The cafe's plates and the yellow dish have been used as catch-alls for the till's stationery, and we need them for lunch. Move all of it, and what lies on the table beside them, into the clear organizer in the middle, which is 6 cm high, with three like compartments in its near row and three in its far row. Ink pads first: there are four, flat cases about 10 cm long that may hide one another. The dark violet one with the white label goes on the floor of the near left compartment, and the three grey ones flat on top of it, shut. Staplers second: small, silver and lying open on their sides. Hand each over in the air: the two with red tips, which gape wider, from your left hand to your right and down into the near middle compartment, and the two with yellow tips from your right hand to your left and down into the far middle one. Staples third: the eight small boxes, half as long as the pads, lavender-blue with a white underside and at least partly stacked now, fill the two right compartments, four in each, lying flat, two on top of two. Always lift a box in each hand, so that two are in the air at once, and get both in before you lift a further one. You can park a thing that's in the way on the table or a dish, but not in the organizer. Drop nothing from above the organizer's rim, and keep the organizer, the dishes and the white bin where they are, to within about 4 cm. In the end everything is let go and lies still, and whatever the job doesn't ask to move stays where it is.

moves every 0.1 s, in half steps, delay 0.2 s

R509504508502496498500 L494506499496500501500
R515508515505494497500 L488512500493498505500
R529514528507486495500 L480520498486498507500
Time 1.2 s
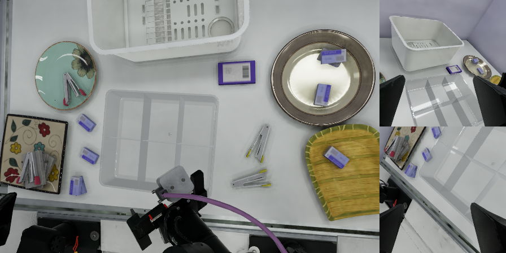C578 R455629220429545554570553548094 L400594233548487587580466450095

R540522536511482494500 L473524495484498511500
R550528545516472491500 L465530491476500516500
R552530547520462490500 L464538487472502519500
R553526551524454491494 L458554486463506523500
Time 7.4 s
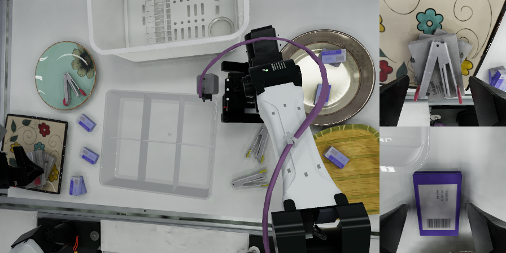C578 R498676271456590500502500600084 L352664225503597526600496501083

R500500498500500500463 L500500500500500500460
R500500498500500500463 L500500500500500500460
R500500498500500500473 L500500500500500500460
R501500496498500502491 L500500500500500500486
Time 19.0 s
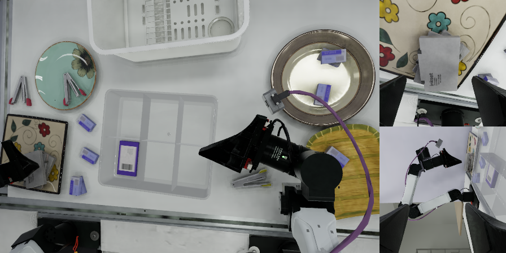C578 R482631244407501538501600498078 L352660226494596527597500523091

L500536500
L500524500
L503518496
L504516493
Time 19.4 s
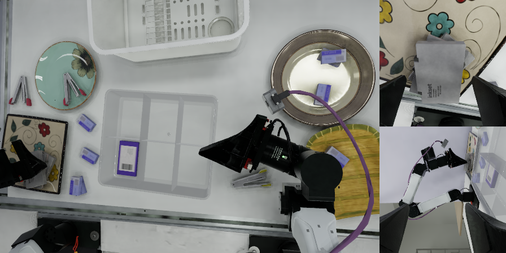C578 R482631244407501538501600498078 L352665226493596527597500525091

L506518489
L506516489
L504510493
hold
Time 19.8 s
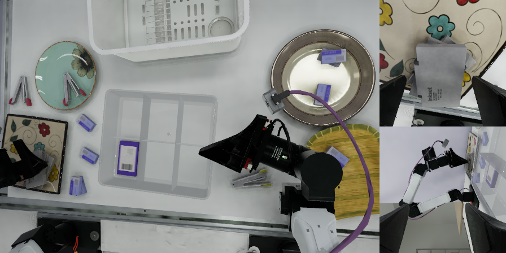C578 R482631244407501538501600498078 L352667226493596526597501525091

hold
hold
hold
hold
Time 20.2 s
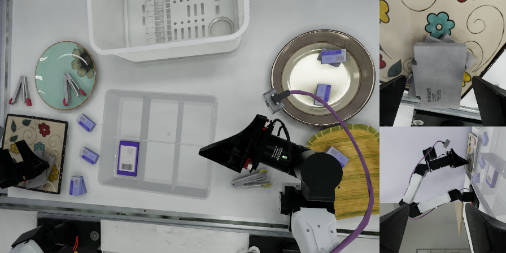C578 R482631244407501538501600498078 L352667226493596526597501525091

L500500498498498500460
L500500498498500500460
L500500498500498500467
L500500498500500500488
L502498498500500500488
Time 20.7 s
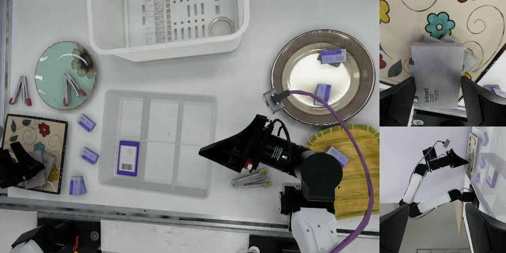C578 R482631244407501538501600498078 L352667226493596526597501525060

L500498498500500500488
L500484498
L500468500
L514434501
L526402503502504500490
L557402511506508501490
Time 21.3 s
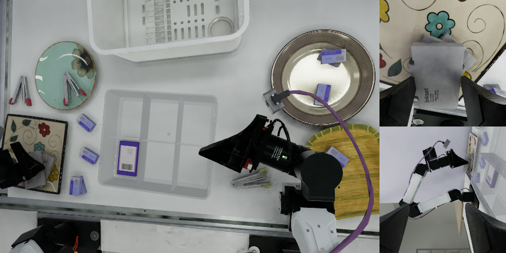C578 R482631244407501538501600498078 L353666225493597524597501525060

L584420509506510499490
L604450500500510498490
L607464497498506498490
L599466503502504498490
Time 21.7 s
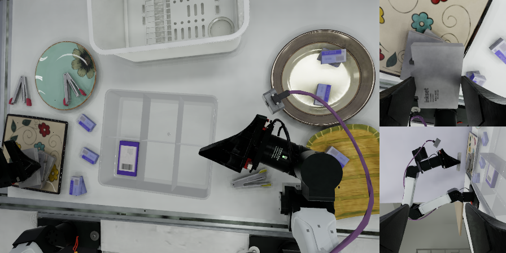C578 R482631244407501538501600498078 L362655228494595529599501517060

L596466511506500499490
L599472516508500500490
L604476519510502500490
L614488523510504500490
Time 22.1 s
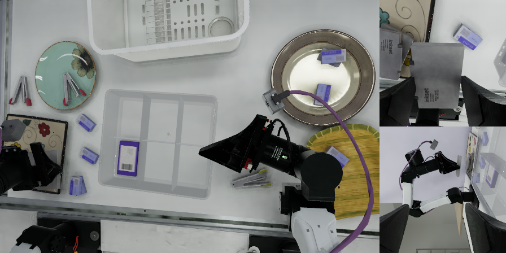C578 R482631244407501538501600498078 L381652228498596529600500506060

L621494528511504498490
L625498537515502497490
L628500544517502495490
L616500543517502495490
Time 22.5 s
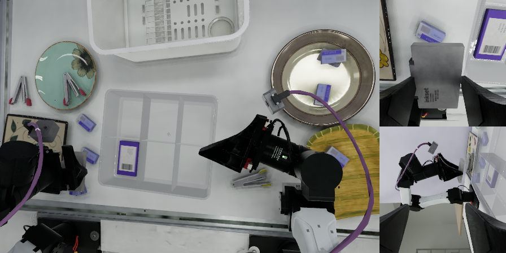C578 R482631244407501538501600498078 L398653228500596528600501497060

L602500543518500493490
L578496540518498493490
L560492536516498493490
L538486532513496495490
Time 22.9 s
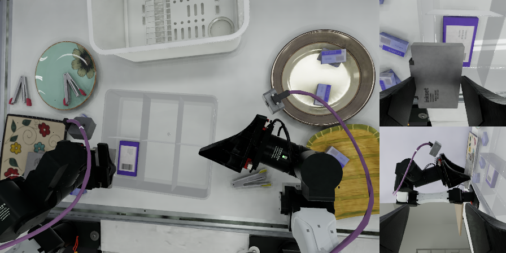C578 R482631244407501538501600498078 L414657230501595530600502491060

L525482529513496495490
L517480526511496496490
L514480523511498496490
L512480521509498496490
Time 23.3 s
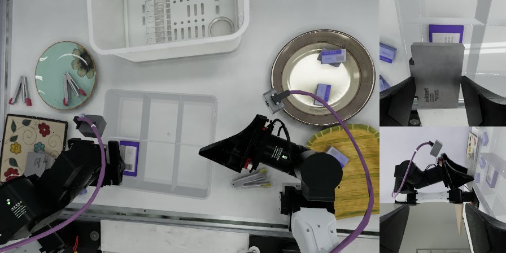C578 R482631244407501538501600498078 L419658232502595533600501492060

L512480521509498496490
L511482518509500498490
L508490512506500499490
L503496505
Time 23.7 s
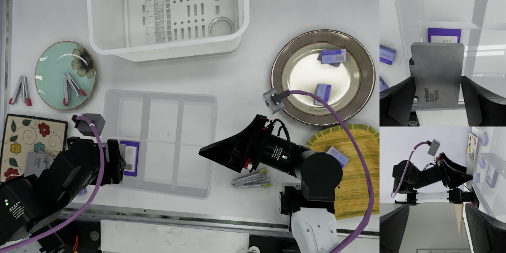C578 R482631244407501538501600498078 L420656234503593535600500492060

hold
hold
hold
hold
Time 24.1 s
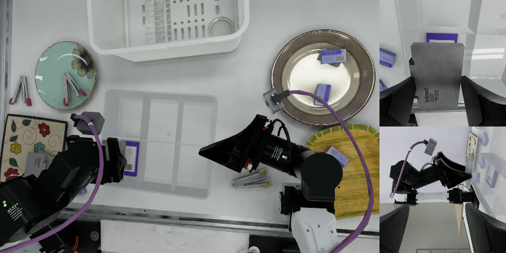C578 R482631244407501538501600498078 L420656234503593537600500492060

L500512500
L500524498
L500548498
L499572496
L496586491
L497584493
L501564496
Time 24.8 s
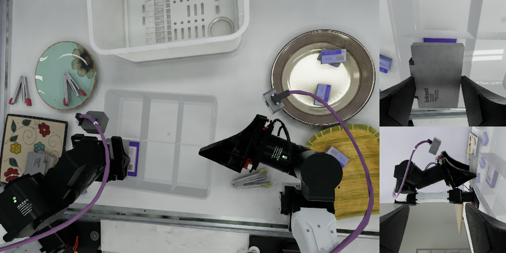C578 R482631244407501538501600498078 L421663235503593537600500492060

L502548498
L500532498
L497522495
L495518493
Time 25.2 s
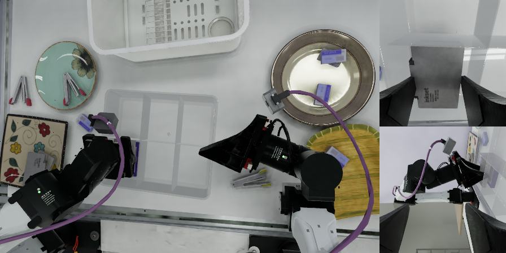C578 R482631244407501538501600498078 L421669235503593537600500492060

L493516493
L493516493500502502514
L493516493500502502507
L493512493500502502505
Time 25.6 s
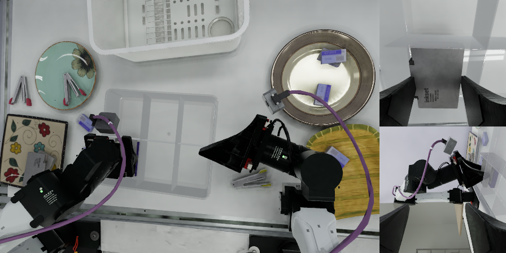C578 R482631244407501538501600498078 L422670235503593537600500492061

L493508493
L495504493
L497502495
L497500495
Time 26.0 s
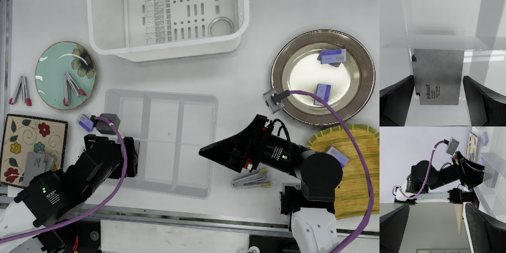C578 R482631244407501538501600498078 L421672235503593538600500492067

L496482497
L496466497
L496428497
L496390497
L460374496498500498500
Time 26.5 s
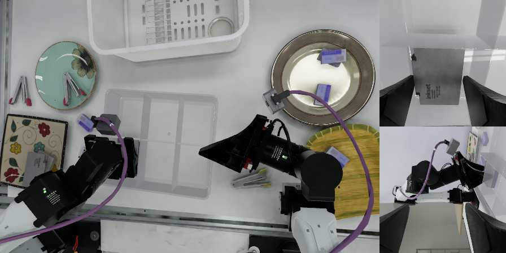C578 R482631244407501538501600498078 L421671234502593537600501492067

L417382487
L365426469491504502508
L338460464485504503508
L345492459483508503510
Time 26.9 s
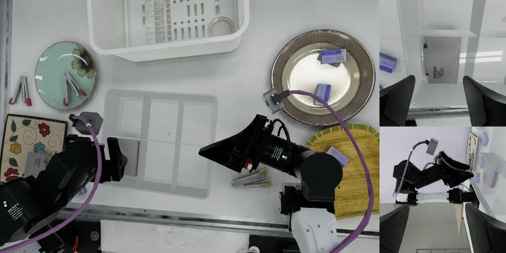C578 R482631244407501538501600498078 L414653235505591541600498493068

L358510453479514504505
L382514458482518500506
L395512463484520499500
L405514467487520495506
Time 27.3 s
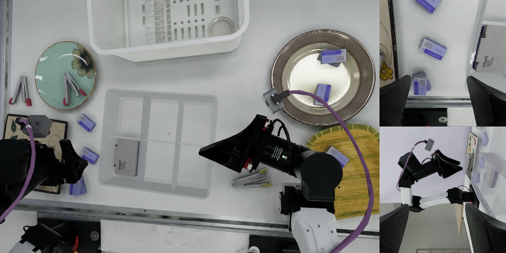C578 R482631244407501538501600498078 L389652232501593536600500497078

L410514470489520494500
L416518473491520494506
L418518473491520492500
L425518477493520493505
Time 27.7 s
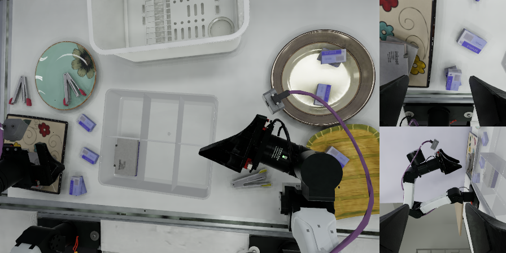C578 R482631244407501538501600498078 L371655229500595531600501497085

L431520480494520491500
L446522483494520491500
L458522487496518491500
L471516492498516491500
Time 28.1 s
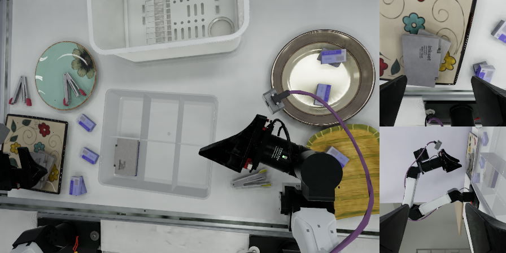C578 R482631244407501538501600498078 L357658226501596528600501495089

L478512498502514492500
L489508502502510492500
L499504506504508491500
L507502505504506491500
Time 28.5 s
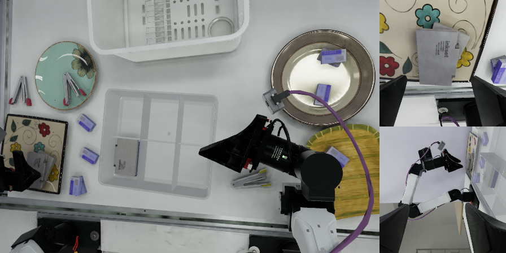C578 R482631244407501538501600498078 L352660224502597525600500491089

L507500505504504491500
L507500505504502491500
L507500505504502491500
L507500505504502493500
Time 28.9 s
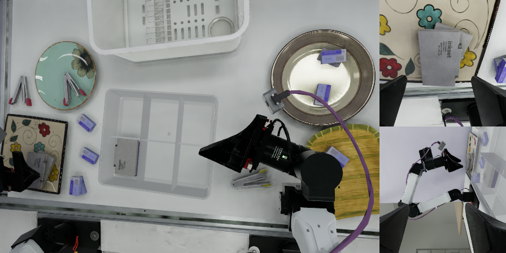C578 R482631244407501538501600498078 L352660224503597525599499489089

L505498505
L504498503
hold
hold
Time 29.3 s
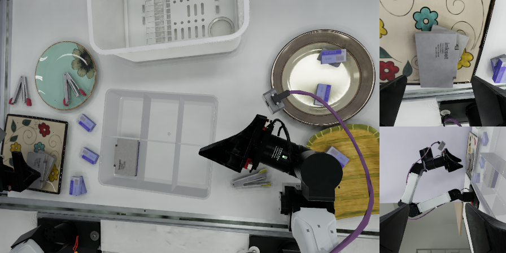C578 R482631244407501538501600498078 L353660225507596526599496488089

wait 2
L496512499
L496524499
L494544499
L495560497
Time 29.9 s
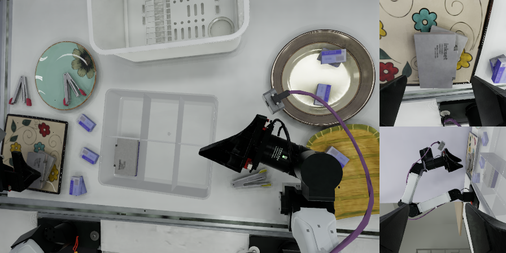C578 R482631244407501538501600498078 L352661225507596527599496488089

L492556498
L491544504503500505500
L492522509505500505500
L494512509505502505500
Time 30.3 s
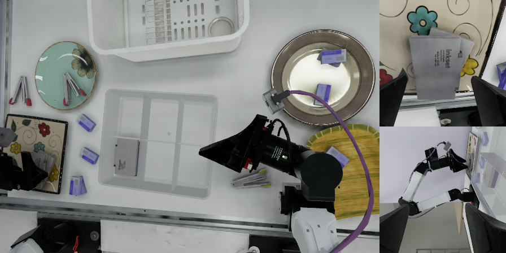C578 R482631244407501538501600498078 L352669224508597525599495488089

L495504505
L498504502
L500504498
L501506496
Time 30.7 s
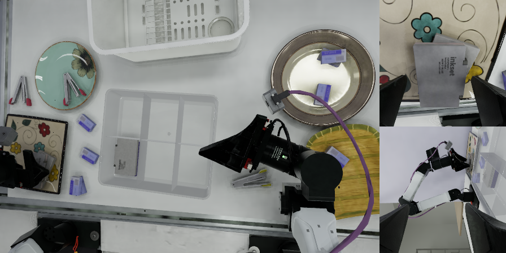C578 R482631244407501538501600498078 L351670225506596528599497488089

L501506496
L501504496
hold
hold
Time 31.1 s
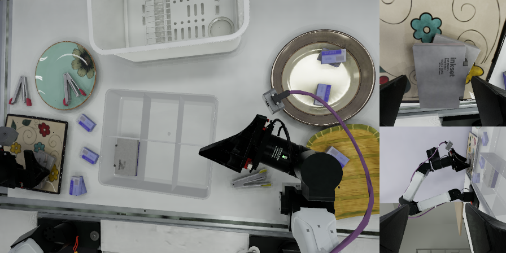C578 R482631244407501538501600498078 L351671225506596527599497488089

hold
L500500500500500500460
L500500500500500500460
L500500500500500500469
L503500496498498500488
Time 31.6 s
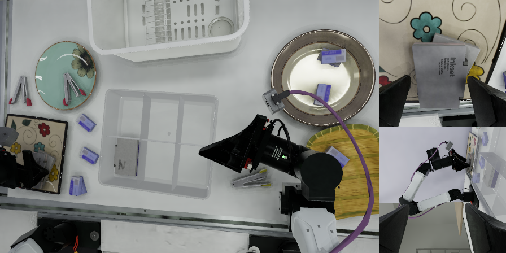C578 R482631244407501538501600498078 L351671225506596528599497487070

L500500498498498500488
L501500496498498500488
L501482496
L500464498
L513426498
L524388505
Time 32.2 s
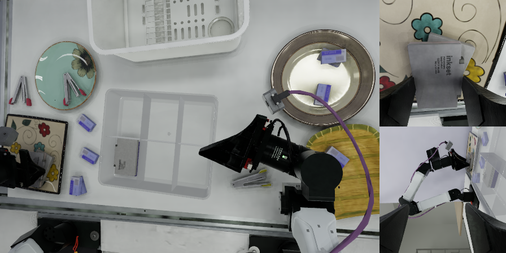C578 R482631244407501538501600498078 L351670224506596527599497487061

L559388512506498501490
L592408510506496499490
L615444498503494496490
L613462496499488496490
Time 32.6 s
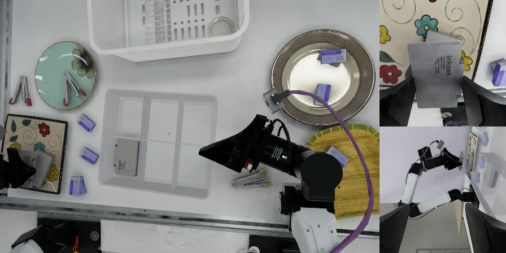C578 R482631244407501538501600498078 L357657228505595530599500484061

L603466504503482496490
L597466513506480499490
L600468520508480500490
L603468525513478498490
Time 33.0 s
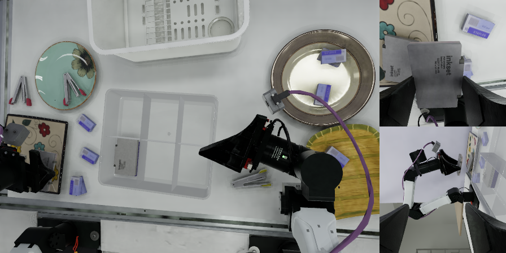C578 R482631244407501538501600498078 L374655227507596527598498481061

L613478529513478498490
L620486532513478498490
L628492542515478497490
L633496549519478496490
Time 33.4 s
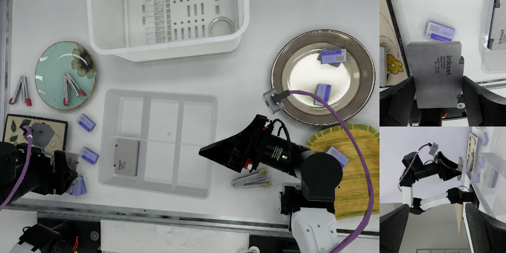C578 R482631244407501538501600498078 L391653227506596528598499481061

L622498551522478494490
L611498549522478494490
L585492545520480492490
L569488542518482491490
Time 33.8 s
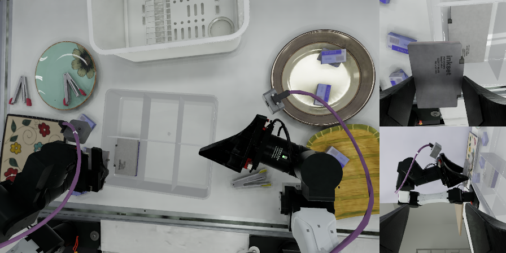C578 R482631244407501538501600498078 L412657229503596529599502483061

L544482535516486493490
L529478530516490493490
L519478526513494495490
L515478525511494494490
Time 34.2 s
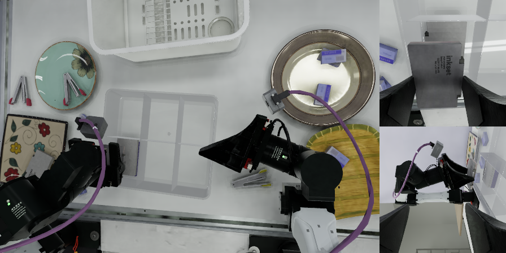C578 R482631244407501538501600498078 L419659231503595532599501488061

L514478523511496496490
L514478521511496496490
L513480519509498496490
L510488512507498497490
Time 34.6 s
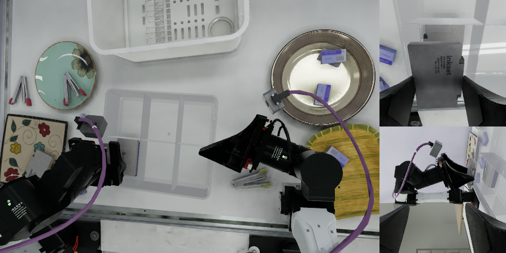C578 R482631244407501538501600498078 L419658232503594534599501490061

L503496507
hold
hold
hold
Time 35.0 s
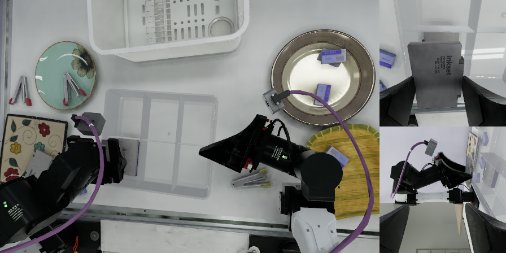C578 R482631244407501538501600498078 L420656234504593537600500491061

hold
L502516498
L502530498500502498490
L505556497501504496490
L500580492499506496490
L498582489496506497490
L504568493499506496490
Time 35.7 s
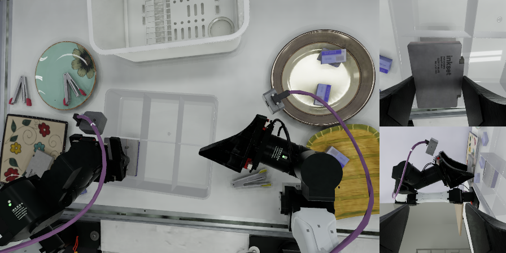C578 R482631244407501538501600498078 L421660235505592539600498491061

L509540498499506494490
L507524495499506496490
L501516494496506497490
L500516492496506497490
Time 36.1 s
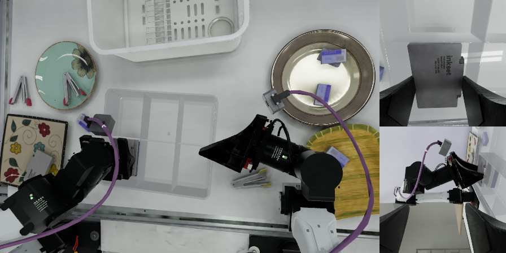C578 R482631244407501538501600498078 L421667235506592540600497490061

L500516492496506499514
L500516492496506499507
L498514491496504499505
L494512489
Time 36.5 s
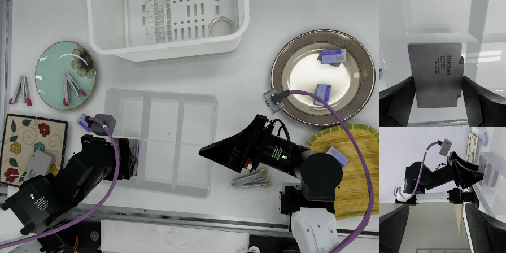C578 R482631244407501538501600498078 L422667235508591540599496489065

L492510488
L495504493
L497500495
L496482497
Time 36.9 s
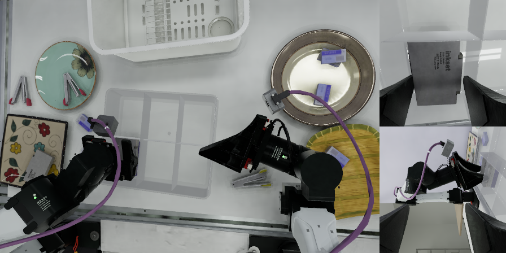C578 R482631244407501538501600498078 L422669234509592539599495487067

L496462497
L490420498
L485376501500500500500
L436378495500508498500
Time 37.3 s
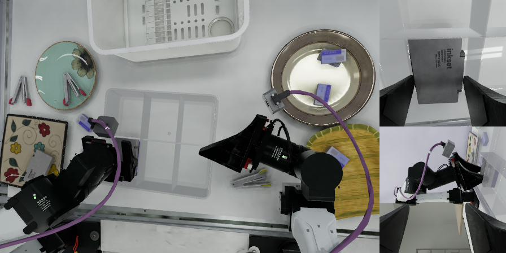C578 R482631244407501538501600498078 L422668233508592537599496487067

L377404484498514500500
L333452467491518504506
L329486456486524509506
L354510453484532509508
